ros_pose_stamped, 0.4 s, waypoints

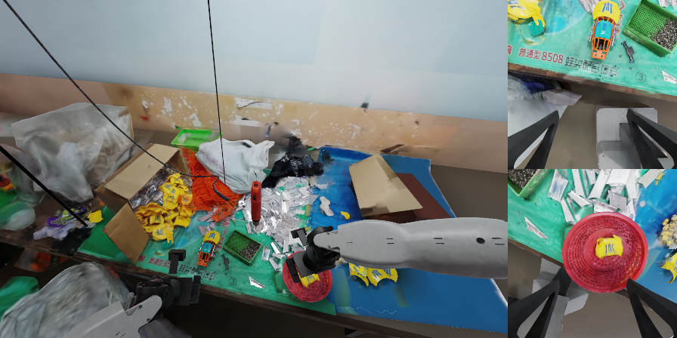R 407 -104 152, 6 3 -100, 31 -95 -1, 89. L 357 284 148, 40 0 -92, -1 -100 0, 89. Base. Head 0 44. Camera 160 57 849, 71 1 -70, 1 -100 -1
right_pose: {position: {x: 0.4071, y: -0.1039, z: 0.1522}, orientation: {x: -0.987, y: -0.158, z: -0.035, w: 0.011}}
right_gripper: {position: 0.0893}
left_pose: {position: {x: 0.3568, y: 0.2843, z: 0.1476}, orientation: {x: 0.979, y: -0.004, z: 0.204, w: 0.001}}
left_gripper: {position: 0.0892}
base: {forward: 0.0000, left: 0.0000, turn_left: 0.000}
head: {pan: 0.000, tilt: 0.774}

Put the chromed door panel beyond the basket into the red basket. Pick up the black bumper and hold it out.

right_pose: {position: {x: 0.4070, y: -0.1038, z: 0.1522}, orientation: {x: -0.987, y: -0.159, z: -0.035, w: 0.011}}
right_gripper: {position: 0.0891}
left_pose: {position: {x: 0.3565, y: 0.2842, z: 0.1475}, orientation: {x: 0.979, y: -0.005, z: 0.203, w: 0.001}}
base: {forward: 0.0197, left: -0.0057, turn_left: 0.000}
